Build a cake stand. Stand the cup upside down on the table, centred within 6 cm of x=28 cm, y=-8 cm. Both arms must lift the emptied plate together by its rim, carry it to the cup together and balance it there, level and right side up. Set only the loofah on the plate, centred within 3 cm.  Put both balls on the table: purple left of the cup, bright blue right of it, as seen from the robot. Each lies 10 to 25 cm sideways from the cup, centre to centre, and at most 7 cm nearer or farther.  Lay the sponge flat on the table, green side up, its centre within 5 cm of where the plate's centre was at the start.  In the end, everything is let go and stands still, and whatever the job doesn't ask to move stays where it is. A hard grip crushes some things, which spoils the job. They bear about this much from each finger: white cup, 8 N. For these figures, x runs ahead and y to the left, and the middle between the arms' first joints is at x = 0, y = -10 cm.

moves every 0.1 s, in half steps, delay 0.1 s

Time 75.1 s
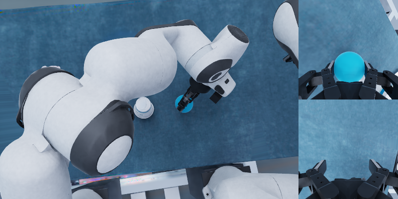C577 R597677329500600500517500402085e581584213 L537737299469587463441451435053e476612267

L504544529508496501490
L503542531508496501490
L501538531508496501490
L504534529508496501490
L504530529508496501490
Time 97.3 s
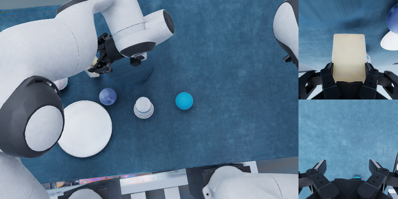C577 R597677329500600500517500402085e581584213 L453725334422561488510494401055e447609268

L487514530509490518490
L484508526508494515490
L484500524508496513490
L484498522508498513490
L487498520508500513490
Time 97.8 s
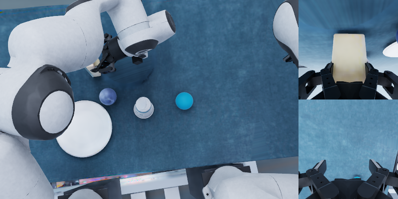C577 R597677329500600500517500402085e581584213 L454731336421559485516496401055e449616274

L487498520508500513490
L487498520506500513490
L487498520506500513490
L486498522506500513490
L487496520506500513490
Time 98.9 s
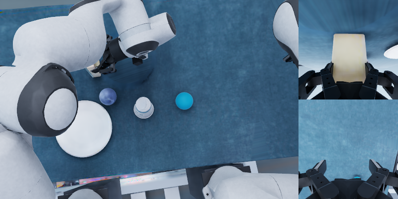C577 R597677329500600500517500401085e581584213 L453733336419557485516497401055e450617275

L492496513505500507490
L495496507
L497494504
L500494500
L500494498
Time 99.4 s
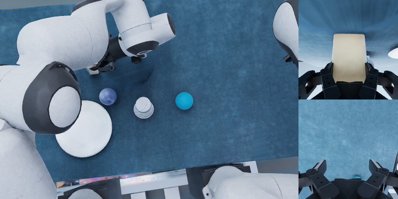C577 R597677329500600500517500402085e581584213 L452733339417554487516500401055e451619276

L500494498
L500494498
L500496498
L500496498
L500496498
L500496498
L500496498
L500496498
L500496498
L500496498
L500496498
L500496498
L501498496
L499498496
L499498496
L499500496
L499500496498500500530
L499500496498500500530
L499500496498500500530
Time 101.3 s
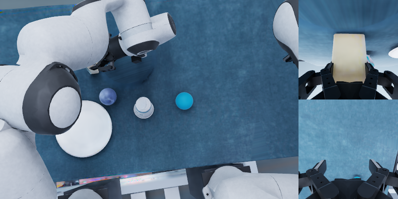C577 R597677329500600500517500401085e581584213 L452733339417554487516501401055e451619276

L498500498498500500522
L500500498498500500513
hold
hold
hold
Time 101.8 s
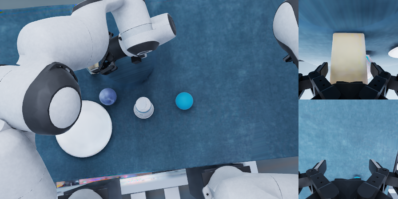C577 R597677329500600500517500401085e581584213 L452733339417554487515500401085e451619276

hold
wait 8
R479506493496504499460 L523482506
R457510487492510501460 L549466510
R446512485492512499460 L565456514
R430518481488516498460 L569448513503496496460
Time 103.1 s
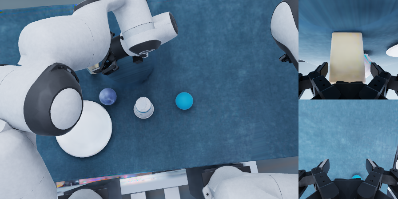C577 R595678328499600498515498401068e581584214 L455730338417554486516499401085e452618276

R419522477486520498460 L564446508503492494460
R440520481490516496469 L540462504503492494460
R437522478490518496478 L515460492504482488460
R433524473488520496487 L497458479507472483461
R449518478490516498500 L493466483506476487471
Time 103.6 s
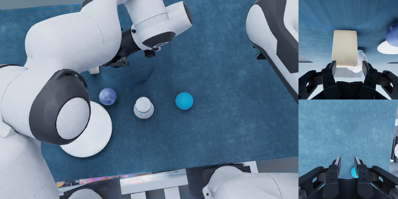C577 R581680325499600490506490401026e580583215 L464721338420557483521500402048e456615273

R441520477490516496500 L483468481508476485481
R433522475488520498500 L481474477511474483490
R447520477490516496500 L487488478508480487500
R439522476490518496500 L482490471510478485500
R433524475488520496500 L479492464513474482500
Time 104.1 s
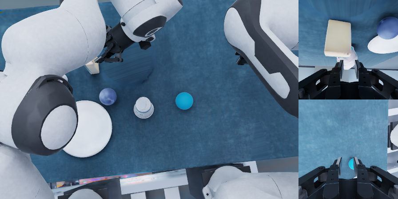C577 R570683321498599484498484401024e579583217 L461715334427563472535499406024e452609269

R449518480490516496500 L485498469512480486500
R441520479488516496500 L475496464513476484500
R435522478488520496500 L473496455515470480500
R450516484490516496500 L479500464513476484500
R442518483488518496500 L469498455515472482500
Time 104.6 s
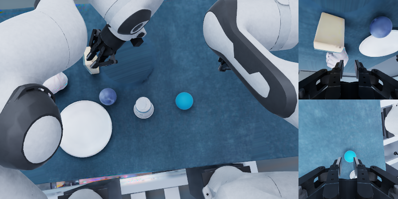C577 R557686317496597477488476404024e577582220 L457712328440571463550498414024e447603262

R432518481486520496500 L466500446515466480500
R447514488490516496500 L475502456515472484500
R439516486488516496500 L465502450515468482500
R434518484488520496500 L463504441517464480500
R449514488490516496500 L473506453515472484500
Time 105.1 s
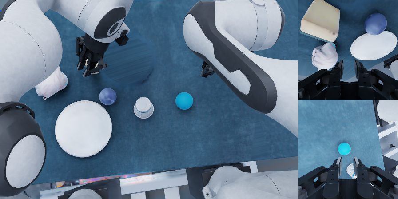C577 R545689313494595470479470407024e575582224 L452711319457579457566495425024e444596253

R441516487488518496500 L465504450515472484500
R432518483486520496500 L468504448515472484500
R447514488490516496500 L476504460512480488500
R439518486488516496500 L470502457512478486500
R431518485486518496500 L467504452515474484500
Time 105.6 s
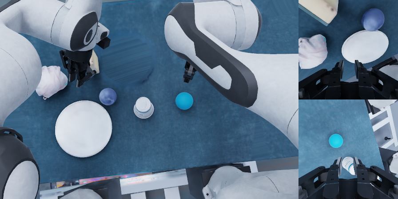C577 R533692310491593464470463412024e573582229 L446711311475585454579491439024e444590242

R447514490490516496500 L473504463512480486500
R441518489488518496500 L464504458512476486500
R433520485486520496500 L463504454515472484500
R447516490490516496500 L469506465512478488500
R439518488489516494500 L464506460512476488500
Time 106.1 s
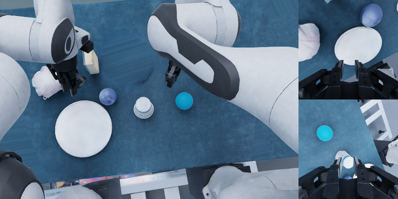C577 R521694306487590458462457418024e571582234 L442711303493589455587484453024e448586233

R431520485489520494500 L462506456514474486500
R445516491490516496500 L471506465512480490500
R439520488490516496500 L464510460512476488500
R431522489488520496500 L462512456512472486500
R446520494492516497500 L471512467512478490500
